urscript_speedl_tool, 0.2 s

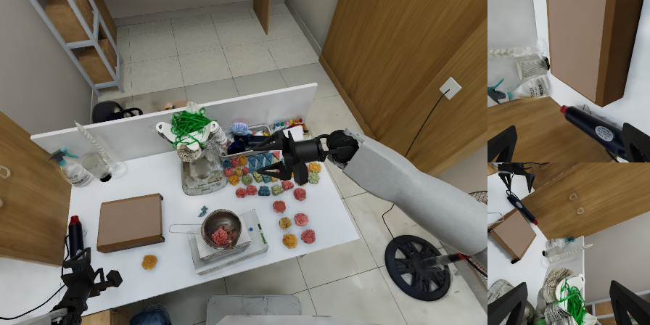R 42 538 316, -98 17 -11, -20 -87 45, 70. L -466 805 106, -17 56 81, 11 83 -55, 90. Base. Head 0 60. Camera 968, 0 87 50, 100 0 0

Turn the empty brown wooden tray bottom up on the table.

halt
